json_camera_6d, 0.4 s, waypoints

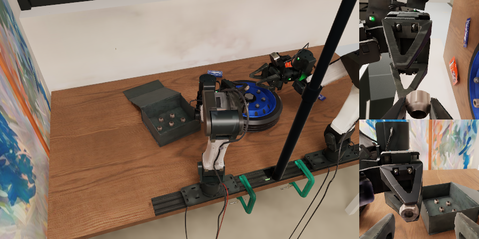R 291 -154 1095, -97 16 -19, -25 -67 70, 52. L 243 -119 1085, 88 -32 35, 0 73 68, 20. Camera 912, 0 -71 -70
{"right": {"position": [0.291, -0.154, 1.095], "rotation": [0.017, -0.721, -0.693, -0.250, -0.674, 0.695], "gripper": 0.052}, "left": {"position": [0.243, -0.119, 1.085], "rotation": [0.474, 0.602, -0.642, 0.000, 0.729, 0.684], "gripper": 0.020}}

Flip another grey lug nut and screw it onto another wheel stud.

{"right": {"position": [0.296, -0.129, 1.096], "rotation": [-0.011, -0.730, -0.683, -0.310, -0.647, 0.697], "gripper": 0.052}, "left": {"position": [0.243, -0.118, 1.085], "rotation": [0.481, 0.598, -0.641, 0.001, 0.730, 0.683], "gripper": 0.013}}
